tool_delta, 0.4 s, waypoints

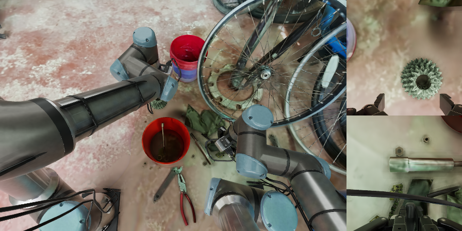R 244 706 177, 0 100 -1, -52 0 86, 17. L -75 677 462, 4 100 3, -27 4 -96, 88. Camera 766, 2 91 41, 100 -2 0

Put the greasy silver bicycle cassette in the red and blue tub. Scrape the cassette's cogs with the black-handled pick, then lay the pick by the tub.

R500500500500500500483 L516496528494496503500
